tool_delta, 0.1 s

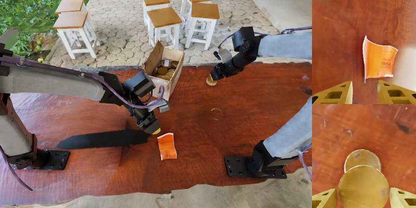R 296 481 480, -15 91 39, 93 0 37, 50. L -8 491 211, 58 74 -34, 24 -55 -80, 22. Camera 552, -2 84 55, 100 2 0

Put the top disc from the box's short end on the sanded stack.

R502499519500500500496 L500500500500500500501
